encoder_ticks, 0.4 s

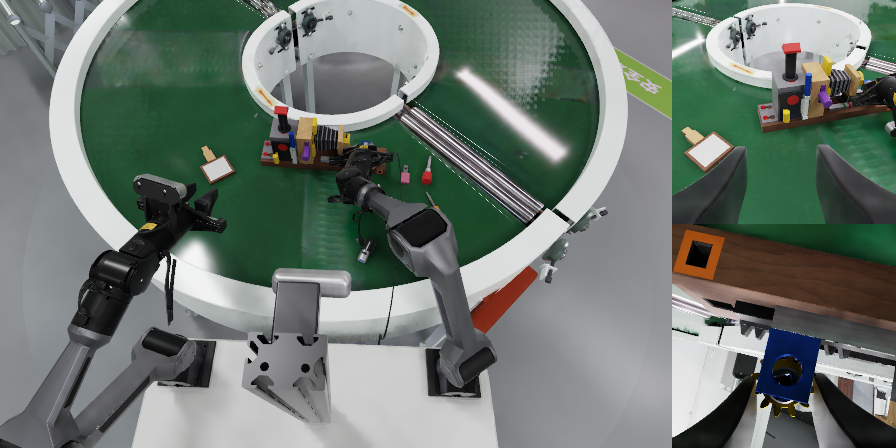R joints 35 131 -89 -87 38 -83, 543 -94 65, 87 -17 -47, 6 97 -25, 33. L joints -16 41 -42 1 28 -1, 254 224 281, 89 -25 -38, -27 -96 1, 40. Camera -145 -39 921, 47 1 -88, 4 -100 1
2448,3534,1035,1054,2479,1103,33,1863,2518,1574,2056,2362,2036,40

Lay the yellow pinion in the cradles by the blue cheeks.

2449,3539,1042,1031,2481,1131,0,1863,2518,1574,2056,2362,2036,41
